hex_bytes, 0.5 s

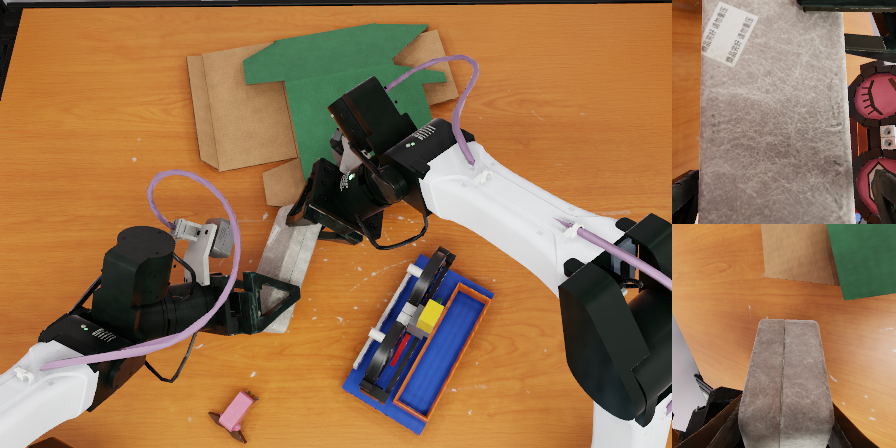R -52 751 323, -65 76 -4, 75 63 -19, 36. L -94 765 238, 79 53 32, 61 -75 -26, 89. Camera 850, -2 92 40, 100 2 0

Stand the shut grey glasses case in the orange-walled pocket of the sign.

7F87FC80381B8077FDFFF7F78016858008008000A5
